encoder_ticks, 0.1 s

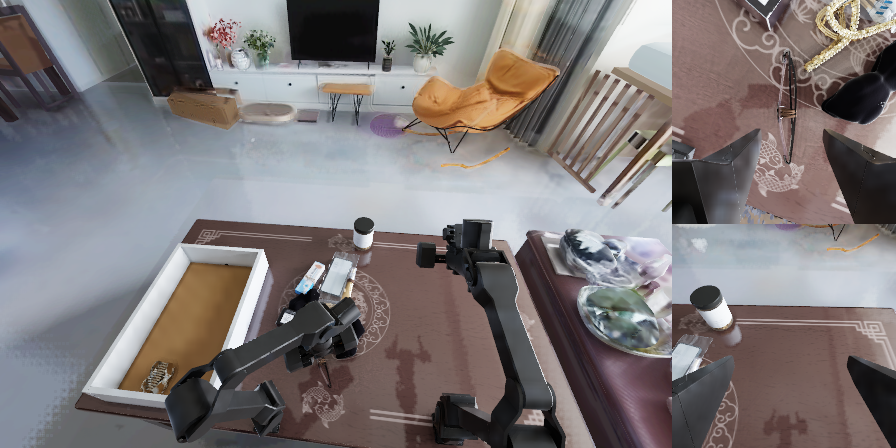R joints 0 70 74 -43 0 1, 357 -231 295, 77 0 -63, -2 -100 -2, 86. L joints -47 71 49 -67 -5 -71, 139 99 99, 9 4 -100, 40 -92 0, 49. Camera -128 35 888, 70 5 -72, 5 -100 -1
2045,2846,2891,1558,2049,2062,86,1512,2851,2607,1289,1993,1241,49

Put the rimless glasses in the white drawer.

2045,2846,2891,1558,2049,2062,86,1550,2886,2533,1380,2047,1276,46
